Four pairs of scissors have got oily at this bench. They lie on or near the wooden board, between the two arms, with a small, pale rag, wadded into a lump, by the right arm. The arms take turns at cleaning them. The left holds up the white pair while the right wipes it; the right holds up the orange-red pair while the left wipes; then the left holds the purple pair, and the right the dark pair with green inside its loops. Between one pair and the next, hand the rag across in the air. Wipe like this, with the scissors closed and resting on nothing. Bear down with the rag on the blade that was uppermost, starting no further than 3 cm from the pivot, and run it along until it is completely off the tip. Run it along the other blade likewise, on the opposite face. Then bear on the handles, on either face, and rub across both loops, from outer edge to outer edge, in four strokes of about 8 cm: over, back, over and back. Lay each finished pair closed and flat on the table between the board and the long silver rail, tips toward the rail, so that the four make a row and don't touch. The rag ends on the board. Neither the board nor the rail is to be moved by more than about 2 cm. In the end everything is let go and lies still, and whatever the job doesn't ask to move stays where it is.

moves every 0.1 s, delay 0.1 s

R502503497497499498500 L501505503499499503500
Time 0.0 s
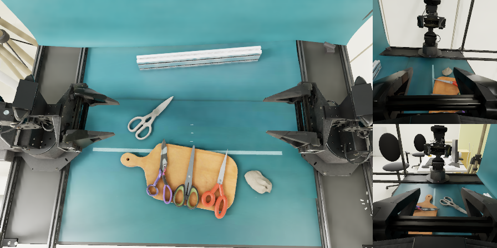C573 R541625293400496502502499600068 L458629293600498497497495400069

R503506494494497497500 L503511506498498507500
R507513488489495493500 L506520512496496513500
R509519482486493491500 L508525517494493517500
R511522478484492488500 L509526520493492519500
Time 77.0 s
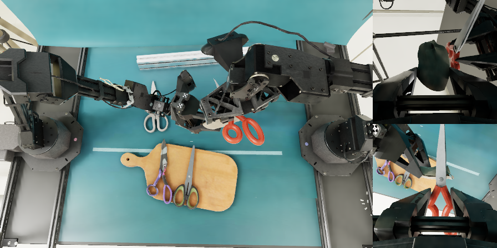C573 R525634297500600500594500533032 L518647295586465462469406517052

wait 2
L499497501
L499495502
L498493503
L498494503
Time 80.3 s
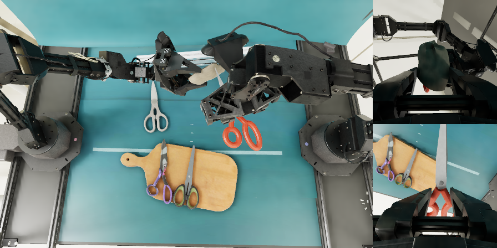C573 R525633296500600499594501534030 L509636324592468478470405513052

L492504521498496504490
L492506520498496504490
R500501499498503499490 L491508512497498504490
R500502499496505499490 L489509506497499504490
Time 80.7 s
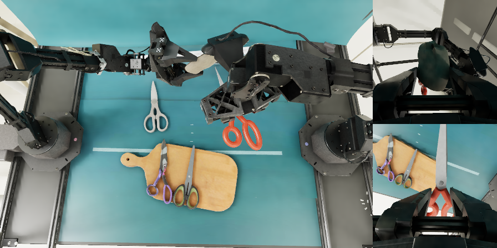C573 R525633296500600499594500533030 L506635330594469482471405512052

R500504497491511497490 L483508502497500505490
R500505497488515496490 L478507501497501506490
R501506497486517494490 L475507501497500506490
R500505496486517494490 L474507501497500506490
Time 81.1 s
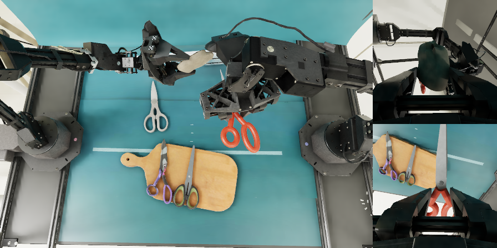C573 R525635296502599489598500520030 L501634331594472482474404513052

R500505495486517493490 L474507497498501507490
R500505494485517493490 L474507497498501506490
R501505494485517492490 L474507495498501506490
R502506494485517490490 L475508493497501506490
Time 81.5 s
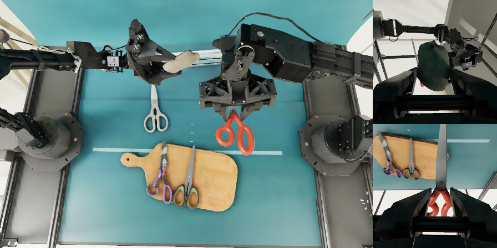C573 R525636295505596472600494499030 L492633329595476481478403513052

R503507494485516489490 L478505490498502505490
R503507494484515488490 L480505487498503505490
R503507493484515488490 L484503484499504505490
R503507494484515487490 L487503482499505505490
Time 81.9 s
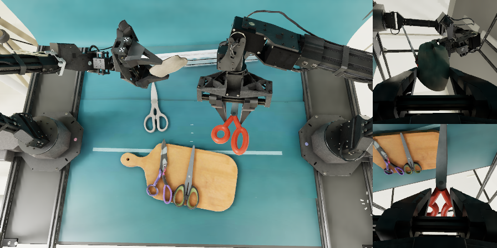C573 R526637294508589455597482482030 L484632325595479478481403513052

R503507493484514487490 L493504481500506505490
R503506493484514486490 L497505480500507504490
R503505493484513486490 L502506480499508504490
R503505493484513485490 L505505480499509504490
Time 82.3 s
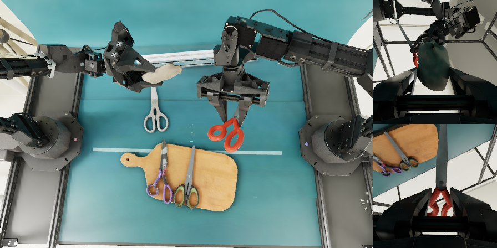C573 R526639293511578438588464470030 L482629318594481470484402511052

R503505493483512485490 L508504481500509504490
R503505494483512484490 L511502484501509504490
R502504494483512484490 L513502485501508503490
R502503494483511484490 L514503486501508503490
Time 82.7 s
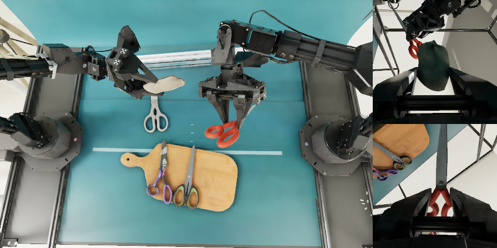C573 R526641292512564424576444465030 L483628311590484460487401510052

R503503494483510484490 L516505487500508504490
R503503494483510483490 L517506488500508505490
R502503494483510482490 L518506488501508505490
R502502494483510483490 L519507488501508504490
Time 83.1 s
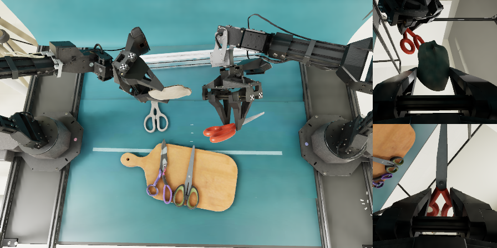C573 R527642291512547413559426468030 L487626305586486450489401507052

R502502494482509483490 L520507489501509504490
R502502495482509482490 L521508490501508504490
R502502496482508482490 L521507490501508504490
R502501496484507483490 L521508490501507504490
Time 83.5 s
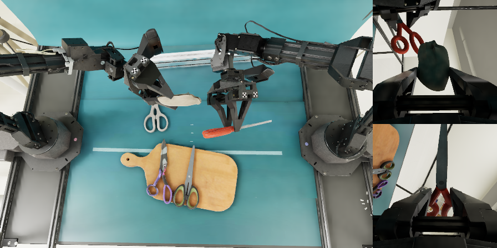C573 R527644289509528404541411477030 L492626301580490441490401505052

R502500496487504487490 L516508494501505504490
R502499496489503489490 L514508496500504504490
R502499497490503490490 L514508498500503504490
R502500497491503491490 L514509498500503503490
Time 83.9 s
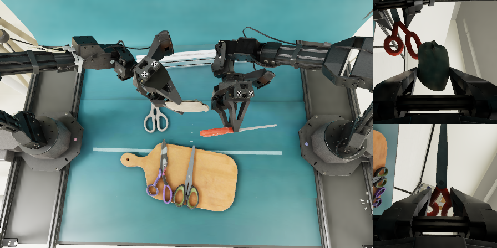C573 R527644289507515401527405487030 L496625298576492436492400502052

R502500498491503491490 L513509497500503503490
R501499498492503492490 L511508498500502503490
R501499498492503492490 L511508498500502503490
R501499498492503492490 L512508498500502503490
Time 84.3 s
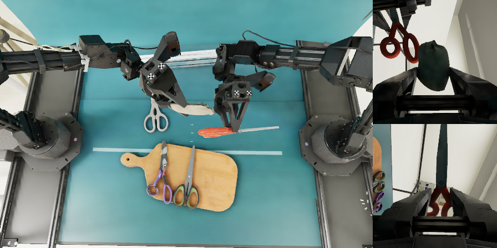C573 R527645288504508400519402493030 L499625296574494433492400500052

R502499499493502493490 L510509499499502504490
R502499499495501495490 L508509500499501504490
R502499499496501497490 L506509502498500503490
R502499498496500497490 L506508502498499503490
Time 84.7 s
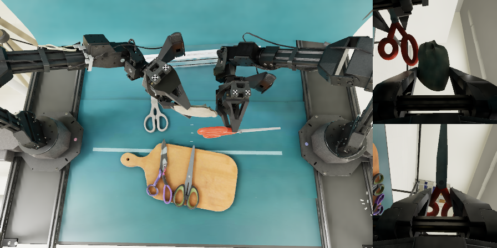C573 R527645288503504400515401497030 L501626295572495431493400499052

R501498499497500498490 L505508502498499503490
R501498499497500498490 L505508502498499503490
R501499499 L504505502
L503503501
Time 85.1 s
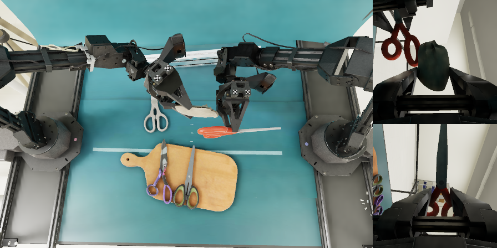C573 R527645288503502400514401499030 L501627296572496431495400500052

hold
hold
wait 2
L503507494500500501490
L507514490500500503490
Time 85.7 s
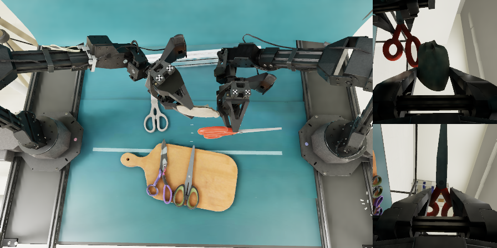C573 R527645288502500400513401500030 L502628296573496432496400501052

L506513484
L502510481501500502490
L499507487
L498505492
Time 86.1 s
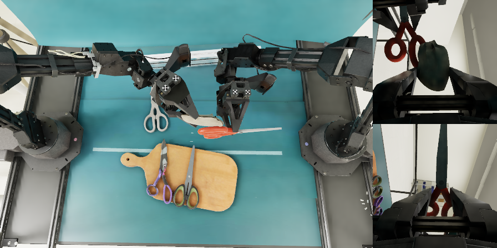C573 R527645288503500400513401500030 L505631291573498432498400502052

L496502493
L496500494
L495512494501501502490
L495524494501502506490
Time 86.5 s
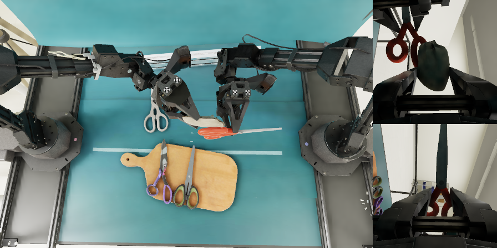C573 R527645288503500400513401500030 L505631291574498433499400502052

L494539493500502509490
L493547493500502512490
L493537495500501509490
L493535496501501509490
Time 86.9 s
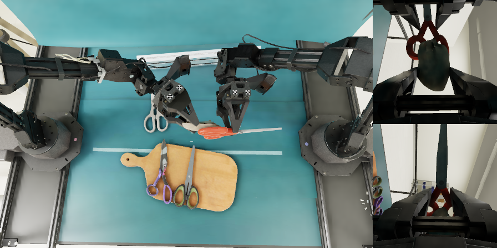C573 R527645288503500400513401500030 L504642290573504432508400502052

L491538495501501509490
L491535495500501508490
L492527495500501506490
L494512497500501503490
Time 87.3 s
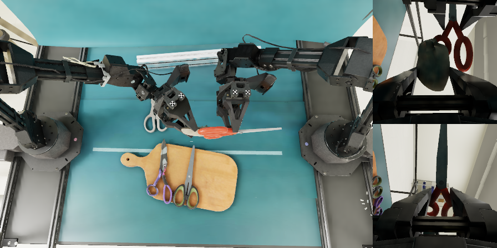C573 R527645288503500400513401500030 L503651290573510432517401502052

L496501497501501500490
L499485497501501496490
L500472497501501493490
L501457497501501489490
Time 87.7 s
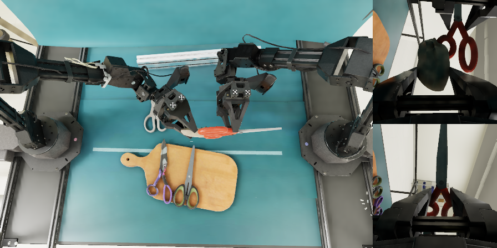C573 R527645288503500400513401500030 L503652290573511432517401503052

L502447497501501486490
L500449496501501487490
L499452497501501488490
L498462497501501490490
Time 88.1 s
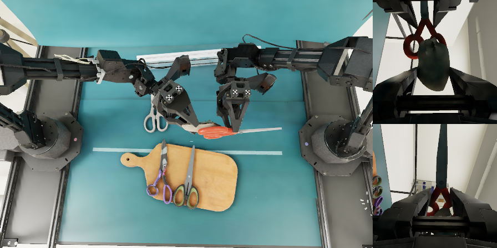C573 R527645288503500400513401500030 L504637289573501432504400502052

L497471498501501492490
L497487498501500497490
L497499498501500500490
L497513498501500503490
